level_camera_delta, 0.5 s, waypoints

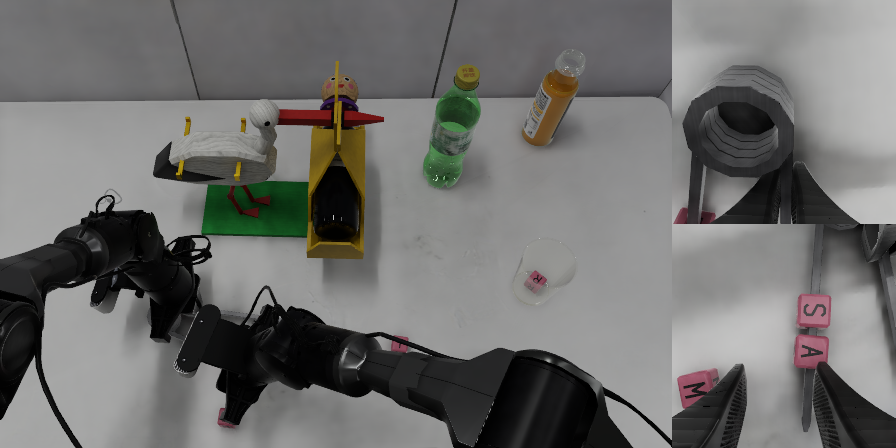R -132 819 215, -42 90 13, 31 1 95, 35. L -205 862 313, 17 98 -3, 14 1 99, 6. Camera 879, 0 89 46, 100 0 0

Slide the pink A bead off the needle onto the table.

R502513519502507503501 L500500500500500500494
